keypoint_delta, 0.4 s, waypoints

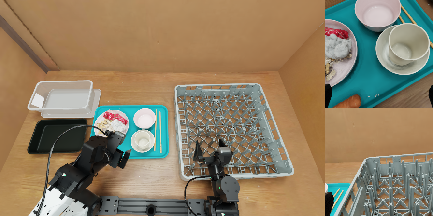R 193 647 184, -10 4 99, 99 11 9, 98. L -178 676 177, 29 75 59, 88 3 -47, 99. Camera 842, 0 88 47, 100 0 0

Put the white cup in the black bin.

L554508542493522442512528472
